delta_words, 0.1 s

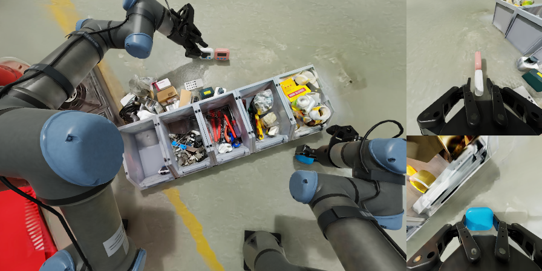R 397 643 1, 0 100 0, 92 0 -40, 65. L -15 605 457, 71 71 -5, -7 0 -100, 43. Camera 653, -4 99 14, 100 4 0

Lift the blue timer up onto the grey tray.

R up 1 away 1 tipaway 0 close 40 L right 0 tipaway 0 close 1
